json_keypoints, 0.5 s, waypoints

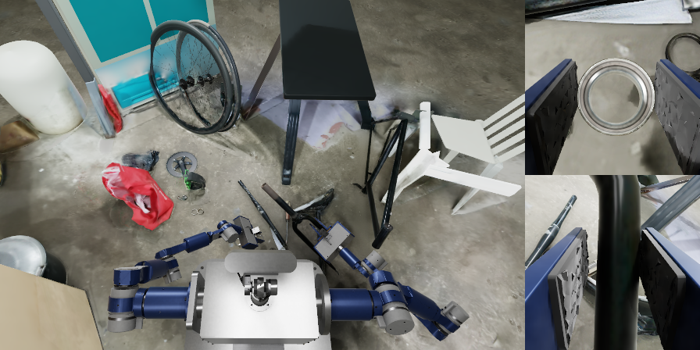R 397 -252 312, 80 46 -39, 60 -65 46, 27. L 419 -5 70, 14 -54 -83, -94 -33 6, 40. Camera -142 3 1584, 53 -1 -85, 1 -100 2
{"right": {"points": [301.8, -307.9, 359.1, 383.3, -237.3, 301.5, 411.4, -267.7, 322.9]}, "left": {"points": [402.5, 60.1, 169.8, 390.7, -14.8, 72.0, 447.7, 5.0, 68.7]}}

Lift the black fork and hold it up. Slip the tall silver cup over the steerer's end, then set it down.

{"right": {"points": [301.8, -307.8, 359.2, 391.3, -246.0, 307.6, 403.4, -259.0, 316.8]}, "left": {"points": [378.5, 55.0, 147.6, 385.3, -11.2, 47.2, 404.6, -6.3, 47.3]}}
